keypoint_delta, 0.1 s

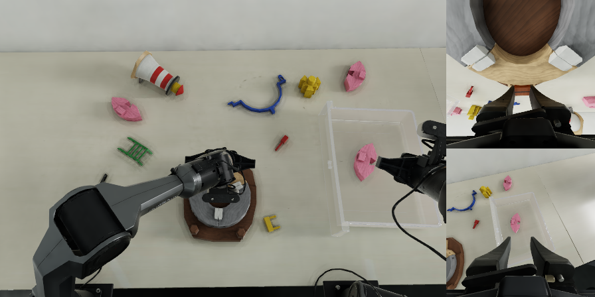R 366 603 239, 18 83 53, 95 -1 -31, 36. L -4 785 329, 4 89 46, -100 1 6, 26. Camera 834, 0 91 42, 100 0 0

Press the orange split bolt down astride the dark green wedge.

R500497498499500502499500502 L491510499519503494496501496
